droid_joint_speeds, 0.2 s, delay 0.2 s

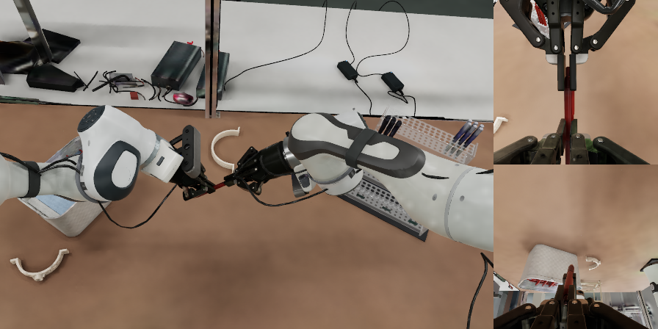R joints 13 11 21 -117 65 138 76, 493 -52 297, -2 77 -64, -100 -2 0, 9. L joints 3 23 -50 -114 -25 154 70, 491 -1 266, 2 -64 -76, -100 -3 0, 8. Camera -10 -6 1097, 57 -9 -82, -3 -100 9

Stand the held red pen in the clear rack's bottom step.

[-0.02, -0.01, 0.01, -0.01, -0.01, -0.01, 0.00, 1.00, 0.12, -0.10, -0.05, -0.04, -0.05, -0.12, 0.04, 0.72]
